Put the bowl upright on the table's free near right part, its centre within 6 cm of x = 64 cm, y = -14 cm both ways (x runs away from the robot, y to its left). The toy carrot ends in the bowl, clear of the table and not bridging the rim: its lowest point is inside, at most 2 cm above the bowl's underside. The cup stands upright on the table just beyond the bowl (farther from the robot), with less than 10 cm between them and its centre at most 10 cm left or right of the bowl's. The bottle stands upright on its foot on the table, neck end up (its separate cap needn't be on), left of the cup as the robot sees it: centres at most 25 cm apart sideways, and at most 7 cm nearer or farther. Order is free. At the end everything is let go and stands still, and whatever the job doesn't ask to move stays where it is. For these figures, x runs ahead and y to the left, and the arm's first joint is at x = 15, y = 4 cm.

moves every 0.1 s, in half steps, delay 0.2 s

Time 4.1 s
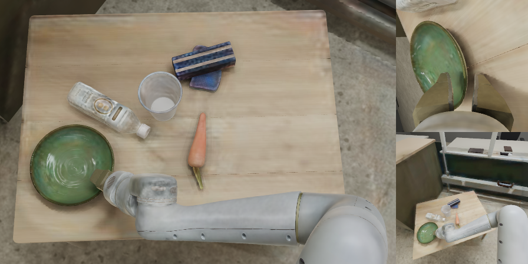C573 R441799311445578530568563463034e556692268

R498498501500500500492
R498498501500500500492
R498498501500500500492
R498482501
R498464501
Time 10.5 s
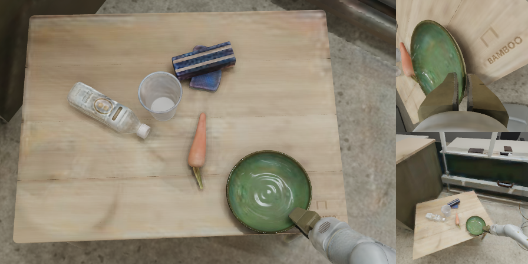C573 R555799291455578544557563447025e581683187

R495508491
R498506492
R498504494
R499504496
hold
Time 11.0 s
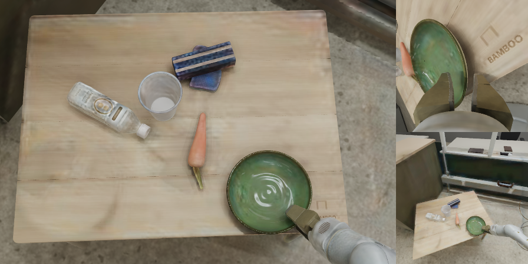C573 R555799290455577544556563447039e581684186

hold
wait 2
R509482494
R515466486
R524444483501500498500
R528436480
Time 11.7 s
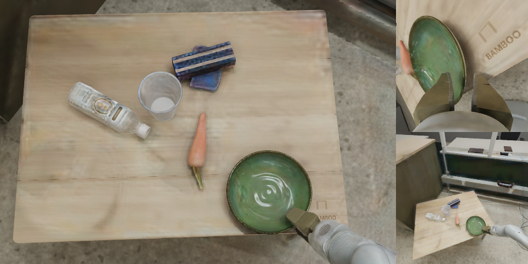C573 R555798289454577543556563446039e580683185

R502442501497494490500
R474452519493488483500
R446470537493484483508
R439484543493484483508
R436492546493484483508
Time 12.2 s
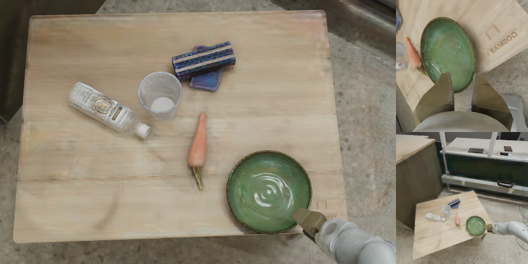C573 R555786288457582538562557447041e575673185

R438494546493484483500
R438496546493482483506
R438496546493482483500
R435498544492484484506
R435500542492484484500
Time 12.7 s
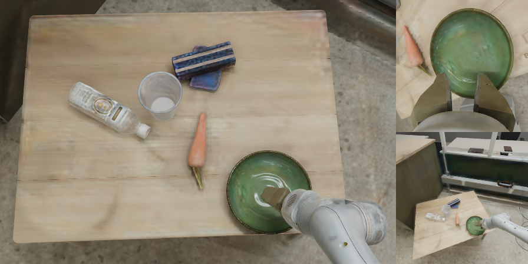C573 R540785298466590527576544451052e571664204

R435502544493482483506
R435504544494484485500
R435504542492484486506
R435504542492484484500
R434504549494484485506
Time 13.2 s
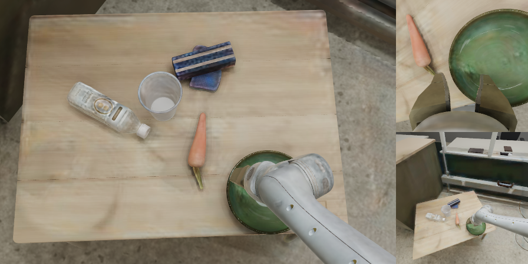C573 R525786308476596516586529458061e566661225

R434506547494482485500
R435508544494484485506
R437510542494486485500
R458506528495490491500
R463506524497492495500
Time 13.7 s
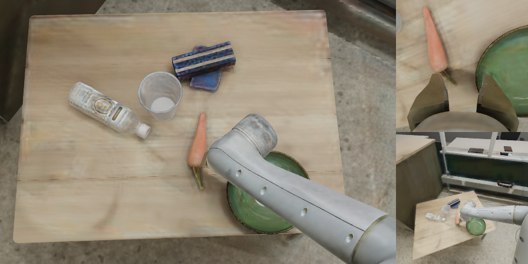C573 R511788318489599507594513468070e557662247

R469506523496492493500
R463506524496492493500
R472504520497494495500
R477504516499494496506
R481504513499496496506
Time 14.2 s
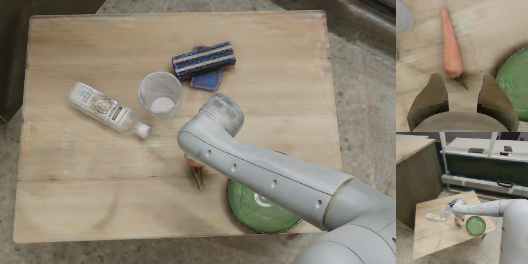C573 R502790324496600502596505474071e550664259

R482504511499496496500
R484502510499496496500
R486502510
R485502512499496496500
R488502509
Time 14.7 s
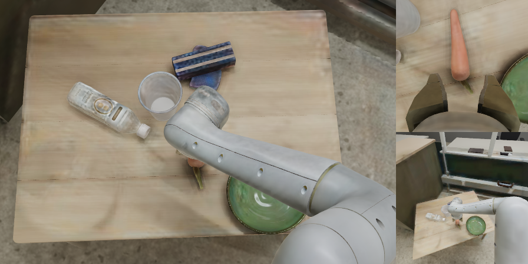C573 R499791326498600501597502476076e547665264

R491500506
hold
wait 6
R498518501
R500534500
R498548499
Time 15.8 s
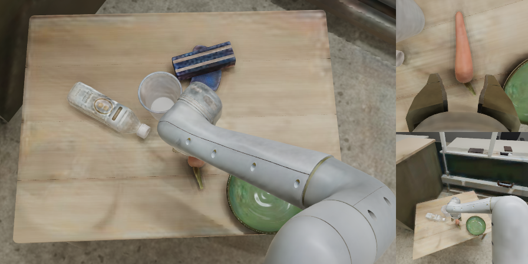C573 R497791327500600500598500478076e545666267

R497554497
R497550495
R498542494
R499524496498500501460
R499510496498500501460
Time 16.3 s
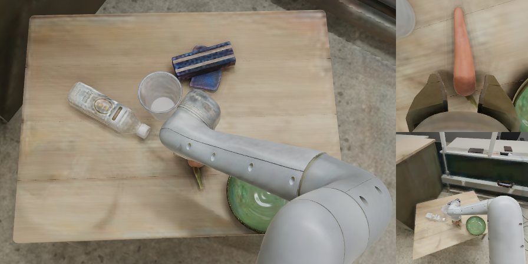C573 R497802327500600501597500478076e545672272

R498502499500500500460
R498500501500500500460
R498500499501500502461
R499500498501500502462
R500500500500500500462
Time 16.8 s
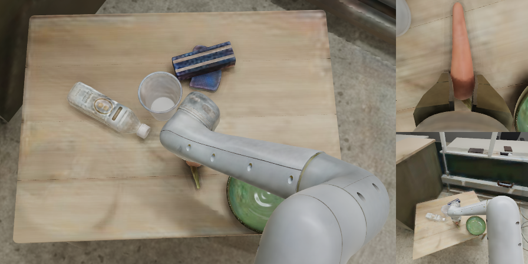C573 R497804327500600500598500478039e545673273

R500478500
R500456500
R501430502
R503418503
R502446506
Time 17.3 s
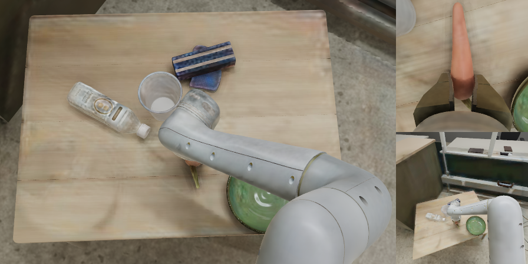C573 R497799326500600499598500478038e545671271

R502480506
hold
hold
R519492493504492501490
R536486486506482500490
R555482481511476501490
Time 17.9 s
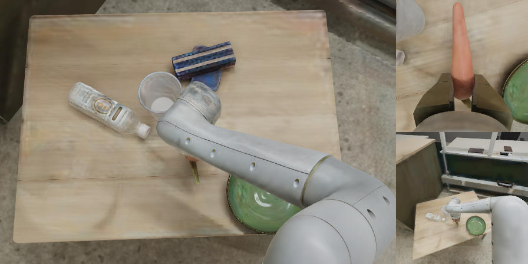C573 R497791327500600500598500479038e546665265

R560482478513474503490
R569482473513474501490
R569482473513472501490
R569486473513472501490
R569490473513474501490
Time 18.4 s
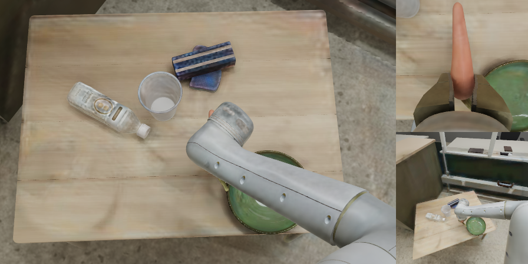C573 R510787321497600509600502505038e553661251

R569494473511474501490
R569498473511474501490
R567506472511476501490
R565512472511476501490
R541510483506488500490
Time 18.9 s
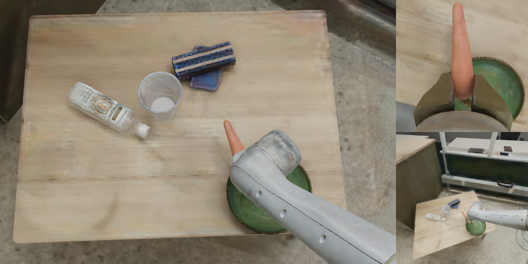C573 R526786315492598518595502532038e561658234

R531520484504494501490
R524528488504488501490
R524524488502492501490
R511522495
R506524498
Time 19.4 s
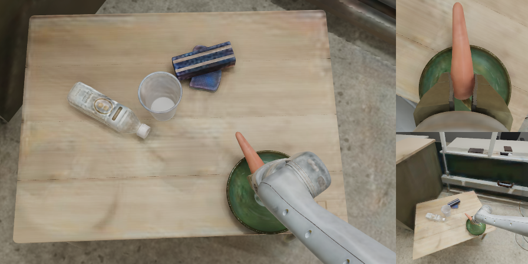C573 R536790311489597523589500545038e565660227

R504526499
R499516498
R498514499
R498514501
R498518501
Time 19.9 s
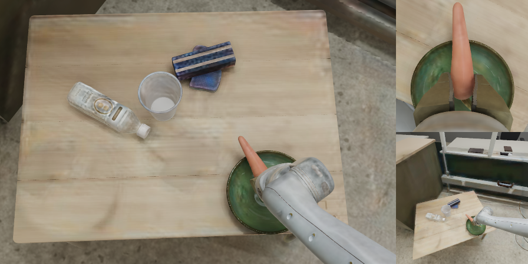C573 R537794311488597523589500545038e567663227

R498518501
R498516501
R498510499500498500524
R498506499500498500524
R498502501500500500520
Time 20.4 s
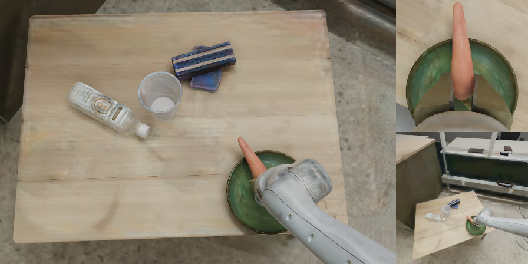C573 R537798311488597523589500545039e568664229

hold
hold
hold
hold
hold
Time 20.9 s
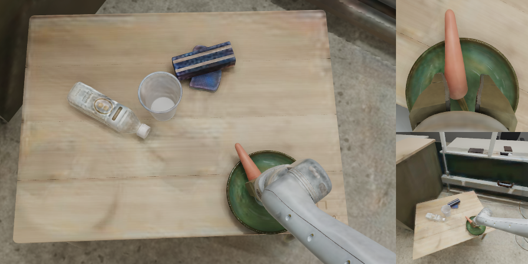C573 R537798311488597523589500545061e567664229

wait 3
R501480496
R504460491
R503440497
R500430500498504499500
R483438521496508499500
R469446539496510501500
R453460550496510501500
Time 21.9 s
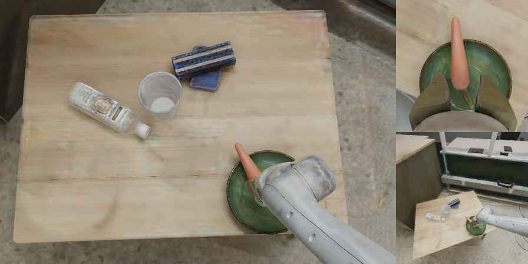C573 R536788310489597521590501544061e565659225

R452468554494510500500
R448474555494508500500
R448478555494510502500
R450482553492510502500
R450482553492510500500
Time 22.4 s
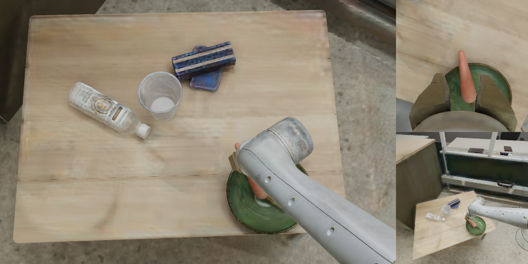C573 R526779322490598517594504534061e560657235

R448484553492510500500
R446486554492510502500
R448488553492510502500
R448488553492510502500
R448490553494512500500
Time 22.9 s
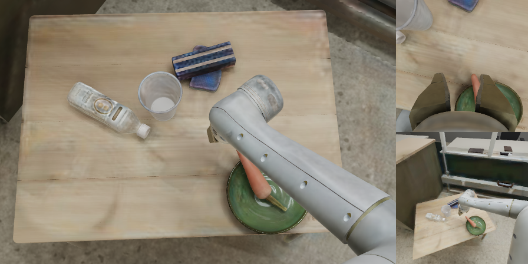C573 R514775335491599511597507523061e553660250

R448492553492512500500
R446492554492510502496
R449494551494510502500
R466496530496506501500
R471496524496504501500
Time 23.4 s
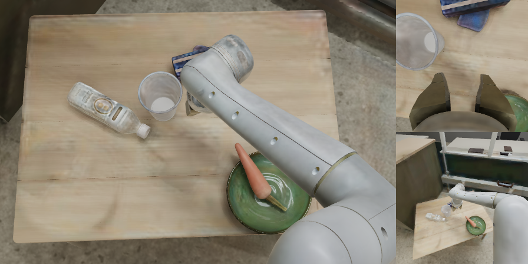C573 R501773348491599505599508512059e546664265

R476496527494506500500
R472498528496506501500
R477498523496504501500
R484498517
R485498514498502501500
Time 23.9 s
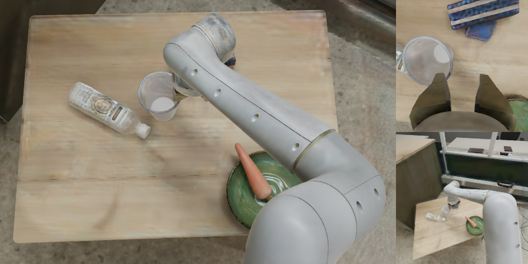C573 R495772355491600502599509506058e540667273

R488498509498504501500
R489498511
R489498511498502501500
R488498509
R493498506498502501500
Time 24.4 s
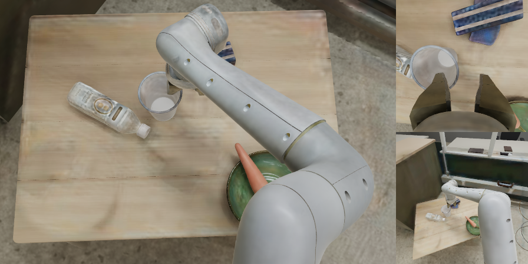C573 R491772358490600501599509504058e537669277

R497498503
hold
hold
hold
hold
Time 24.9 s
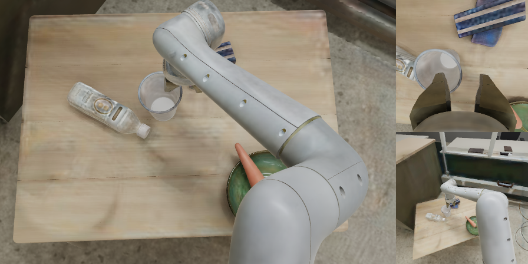C573 R490772359490600500599510503058e536670279

R500516500
R498532501
R496546499
R495550497
R495546497
R496538499
R498522501500500500460
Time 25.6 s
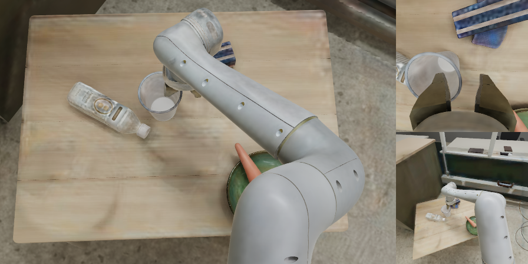C573 R489780360490600500599510503058e536673281

R500508500500500500460
R500500500500500500460
R500500500500500500476
R500500500500500500492
R500500500500500500495
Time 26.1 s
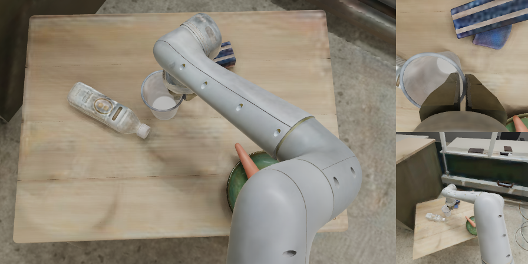C573 R489784359490600500599510502007e536675282

R500500500500500500495
R500500500500500500495
R500484500
R500466500
R498446501
R499436502
R497456505
